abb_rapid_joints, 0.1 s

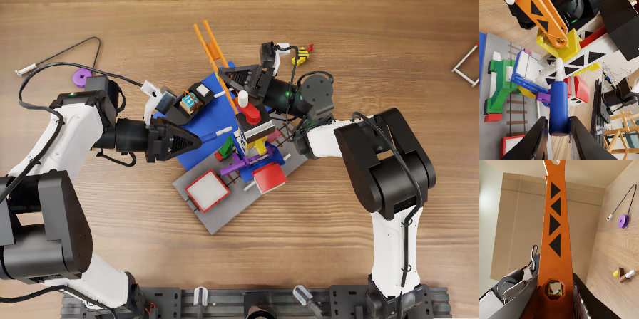R joints 22 128 60 79 -49 91, 432 57 190, 32 94 13, 17 8 -98, 22. L joints 4 102 65 -60 69 47, 301 116 171, 3 -94 -35, -63 -29 72, 14. Camera 29 21 890, 31 1 -95, -1 -100 -1
T_ROB_R: MoveAbsJ [21.5,127.6,60.1,79.0,-49.2,90.9], vmax, fine, tool0;
T_ROB_R: g_MoveTo 21.6;
T_ROB_L: MoveAbsJ [4.3,102.3,65.1,-60.3,68.7,47.4], vmax, fine, tool0;
T_ROB_L: g_MoveTo 14.4;

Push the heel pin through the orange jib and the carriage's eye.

T_ROB_R: MoveAbsJ [21.1,127.8,58.5,79.4,-49.7,90.3], vmax, fine, tool0;
T_ROB_R: g_MoveTo 0.0;
T_ROB_L: g_MoveTo 0.0;
